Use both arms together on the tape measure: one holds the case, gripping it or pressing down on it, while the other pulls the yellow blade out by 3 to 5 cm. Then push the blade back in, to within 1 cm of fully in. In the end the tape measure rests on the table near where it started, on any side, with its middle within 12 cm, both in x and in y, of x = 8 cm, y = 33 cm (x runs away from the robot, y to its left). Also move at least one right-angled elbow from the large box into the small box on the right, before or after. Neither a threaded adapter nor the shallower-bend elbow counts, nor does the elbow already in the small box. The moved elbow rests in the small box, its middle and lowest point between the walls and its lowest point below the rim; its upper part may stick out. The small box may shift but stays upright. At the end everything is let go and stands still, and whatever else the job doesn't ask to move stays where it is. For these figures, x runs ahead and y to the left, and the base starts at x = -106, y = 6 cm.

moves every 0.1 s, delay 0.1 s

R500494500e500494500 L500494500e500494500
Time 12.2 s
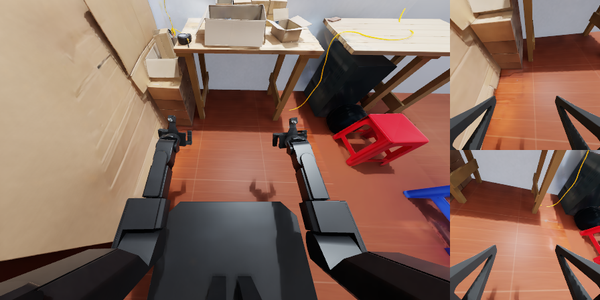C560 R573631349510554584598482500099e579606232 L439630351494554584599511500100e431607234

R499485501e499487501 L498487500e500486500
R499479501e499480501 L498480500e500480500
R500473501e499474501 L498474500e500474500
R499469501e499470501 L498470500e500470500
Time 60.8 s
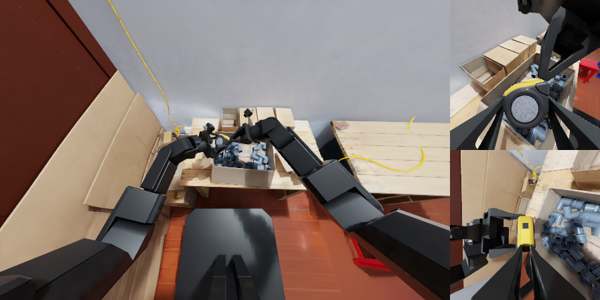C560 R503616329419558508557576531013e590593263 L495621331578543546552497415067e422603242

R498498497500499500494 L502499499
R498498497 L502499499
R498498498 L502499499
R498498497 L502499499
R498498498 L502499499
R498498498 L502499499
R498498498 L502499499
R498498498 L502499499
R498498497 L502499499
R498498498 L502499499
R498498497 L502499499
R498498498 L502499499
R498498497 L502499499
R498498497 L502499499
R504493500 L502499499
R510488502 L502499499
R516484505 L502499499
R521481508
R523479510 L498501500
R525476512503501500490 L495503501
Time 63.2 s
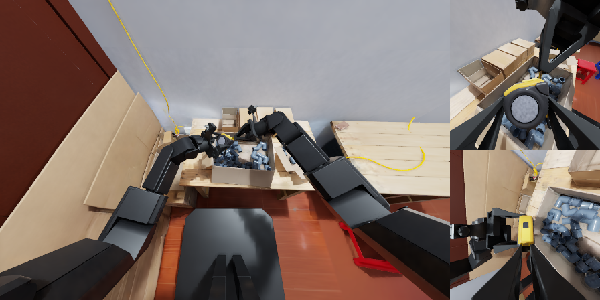C560 R508612329419558503556577530013e593591264 L497620330579540546551497414067e423603242

R514488509503503500490 L495505501
R514488508504502500490 L495504501
R512490508503502500490 L496503501
R508494506 L497502501
R505497504 L498501500
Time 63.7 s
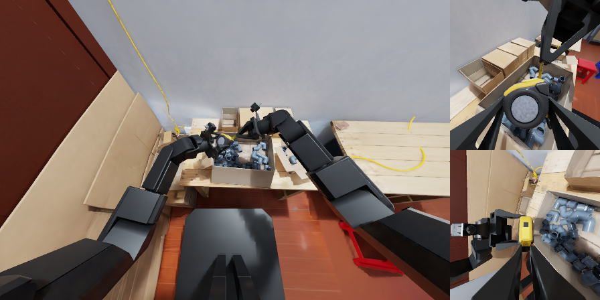C560 R510610330419558505556577531013e594591264 L496620331579541546551497414067e423603242

R503498502
R502499502
R502499501
hold
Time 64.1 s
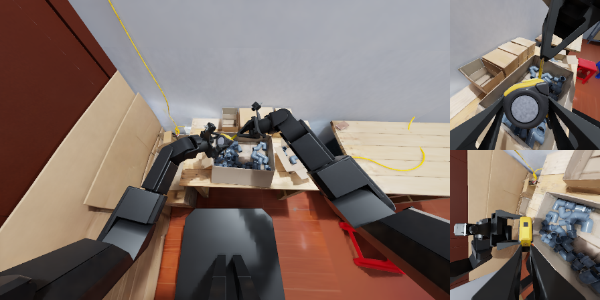C560 R511609331419558506557576531013e594590264 L496620331579541546551497414067e423603242

hold
hold
hold
R502499501
R503498501
R503498501
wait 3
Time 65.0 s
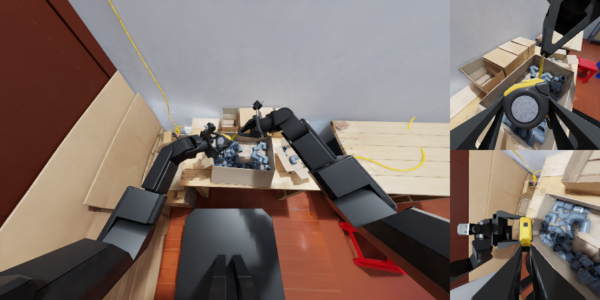C560 R512608331419558507557576531013e595590264 L496620331579542546552497414067e423603242

hold
R492508496
R486513494
R481517491
R484514492
R483515491 L503499499
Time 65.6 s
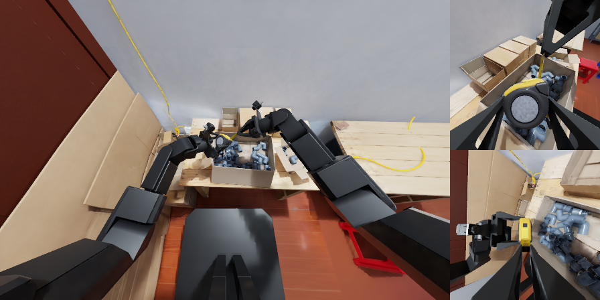C560 R511609332419558509558575532013e595590264 L495621331578542546552497415067e422603242

R482516490 L504498499
R481518489 L503499499
R482516490497498501490 L502499499
R484515490497499500490
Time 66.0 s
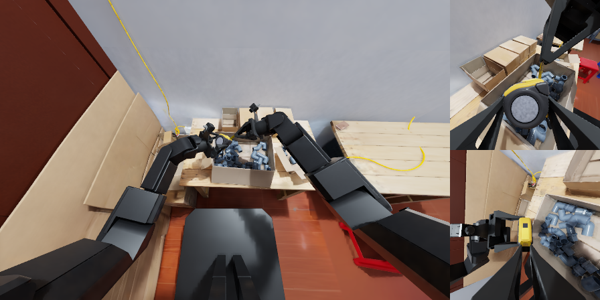C560 R508612331419558509557575532013e593592263 L495621331578542546552497415067e422603242

R483515490 L502499499
R483515490 L502498499
R485514491 L502499500
R486512492498498501490 L502499500
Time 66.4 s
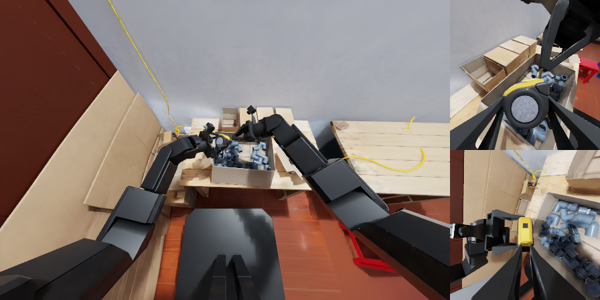C560 R506613330419558510558575532013e592592263 L495621331578542546552497415067e422603242

R488511492497499501490
R489510493497499500490 L502499499
R489509493 L502499499
R489509493 L502499499
R489509493 L501499499
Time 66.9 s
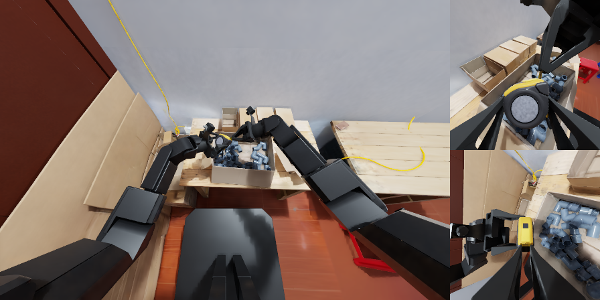C560 R505614330419558509557575533013e591593263 L495621331578542546552497415067e422603242

R491508493 L502499499
R495505495
R497502497
R498502497
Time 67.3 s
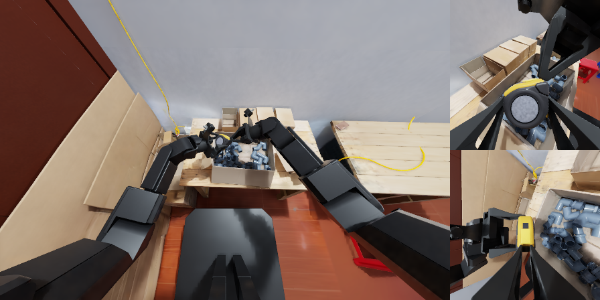C560 R503616329419558508557576532013e590593263 L495621331578543546552497415067e422603242

R498502497
R498501497
R498501498
R498501498 L501498500
R498501498 L501498500
R498501498
R498501498
R498501498
R498501498 L501498500
R499500498500500500538
R499500498500499500538
R498498497500499501530
R495493496501498502510 L502498500
R509482495 L502498500
